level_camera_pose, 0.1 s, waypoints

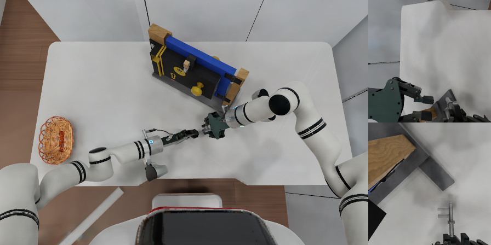R 86 774 181, -46 89 -1, 31 15 -94, 20. L 40 804 171, 84 43 35, -40 90 -15, 8. Camera 872, 1 97 25, 100 -1 0
R521694295454589499531515406020 L510701293584543535460590485008

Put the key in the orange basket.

R523693296454589500530516406021 L507699295584543535460590485000
